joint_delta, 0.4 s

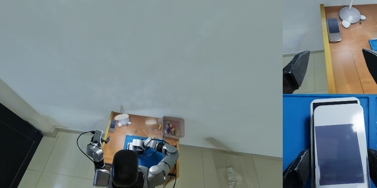R joints -55 -45 79 2 39 23 27, 242 -37 15, 4 56 -83, 100 -9 -2, 71. L joints -16 11 20 -34 44 71 -73, 303 207 115, 76 -23 -61, -27 -96 3, 82. Camera -104 -45 1241, 57 -2 -82, -1 -100 2

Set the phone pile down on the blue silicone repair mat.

R500500499498502496497511 L510505482496494486485500
